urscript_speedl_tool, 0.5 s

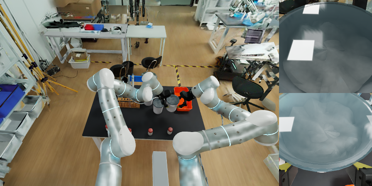R 350 1041 802, -58 81 5, 7 -1 100, 78. L 256 1043 809, 54 84 -4, -6 -1 -100, 78. Camera 1269, 0 75 67, 100 0 0

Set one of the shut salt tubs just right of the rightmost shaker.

speedl(in_tool([-0.139, -0.171, -0.050, -0.05, -0.01, 0.05]), a=5) # right
rq_move(25) # right
speedl(in_tool([0.096, 0.164, 0.114, -0.03, 0.01, 0.05]), a=5) # left
rq_move(26) # left
